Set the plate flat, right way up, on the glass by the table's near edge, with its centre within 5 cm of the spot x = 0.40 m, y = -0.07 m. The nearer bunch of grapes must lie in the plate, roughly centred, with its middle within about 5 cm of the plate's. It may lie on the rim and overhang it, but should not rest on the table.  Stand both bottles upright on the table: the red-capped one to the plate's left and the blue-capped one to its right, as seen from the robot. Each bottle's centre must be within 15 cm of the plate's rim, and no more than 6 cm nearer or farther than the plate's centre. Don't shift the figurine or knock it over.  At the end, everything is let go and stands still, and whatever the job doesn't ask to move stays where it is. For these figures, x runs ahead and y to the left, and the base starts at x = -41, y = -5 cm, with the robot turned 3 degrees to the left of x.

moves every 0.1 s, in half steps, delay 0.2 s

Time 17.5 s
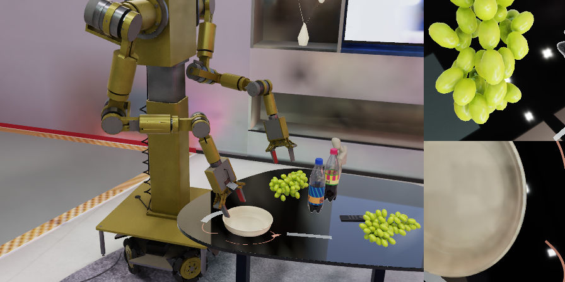C520 R526707626536593508436531429085e419619624 L584700719525593472569463438084e499614786 E500552

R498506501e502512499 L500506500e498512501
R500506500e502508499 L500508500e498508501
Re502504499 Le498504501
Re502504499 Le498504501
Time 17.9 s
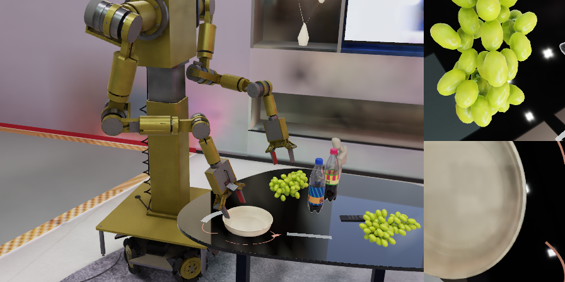C520 R526708626536593508436531429085e419620624 L584701719525593472569463438084e499615786 E500552

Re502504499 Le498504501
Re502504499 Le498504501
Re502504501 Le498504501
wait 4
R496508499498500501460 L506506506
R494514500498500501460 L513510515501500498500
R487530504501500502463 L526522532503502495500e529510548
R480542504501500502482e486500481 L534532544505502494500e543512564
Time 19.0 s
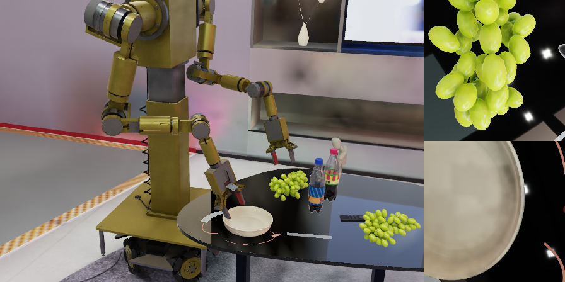C520 R526709626536593508437531429068e419620624 L585701720525593472569462438084e500615787 E500552

R480548504e486500481 L534540538505502496500
R482550501498498501505 L526542517
R490540503 L519544500
R497534503 L516546491e543492512
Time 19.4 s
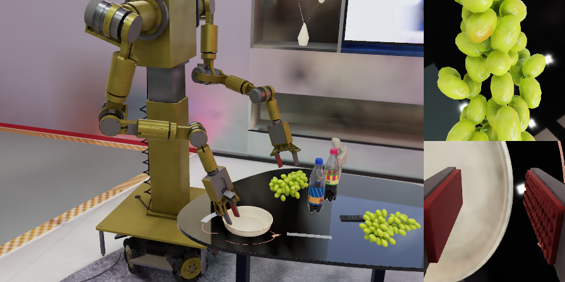C520 R523717627536593508437530429037e417620622 L591708726528592474567462436084e507616795 E500552

R505530503 L514544490e548488513
R507528502 L517544495
R507522502e512502486 L512536492
R506518500e511502482 L508526491
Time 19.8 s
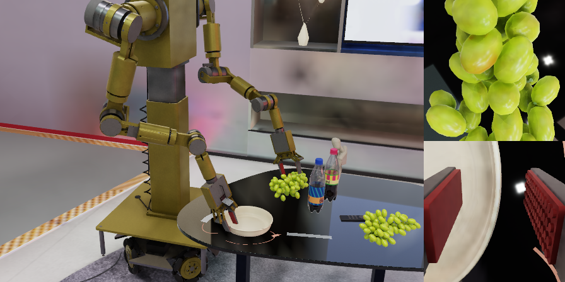C520 R522725628535593508437530429037e418620622 L595718725528592474567462436084e515614796 E500552

R504510499 L505514494e520494502
Le512500511
hold
hold
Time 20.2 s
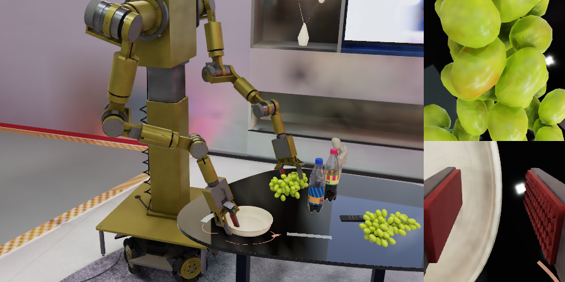C520 R524728628535593508437530429037e420620620 L596723723528593474567462436084e519611794 E500552

hold
R500500500500502500463 L500500500499500498460
R500500500500500500463 L500500500501500498460
R500500500500500500473 L499502502502500499460
